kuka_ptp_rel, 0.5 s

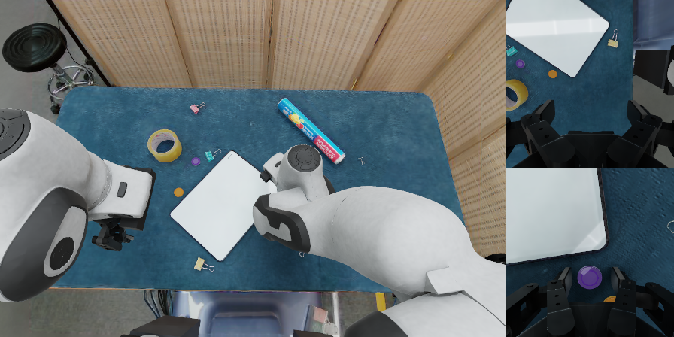R joints 18 25 1 -134 -2 159 -72, 484 -80 20, 0 0 -100, 74 -68 0, 47. L joints 0 -40 0 -153 0 113 44, 335 250 322, 0 1 -100, -100 0 0, 85. Camera 245 5 861, 37 3 -93, 10 -99 1

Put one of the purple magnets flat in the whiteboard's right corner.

R: PTP_REL {A1 -0.05, A2 -0.01, A3 -0.01, A4 -0.06, A5 0.01, A6 0.03, A7 -0.06}
R: GRIP(47.0)
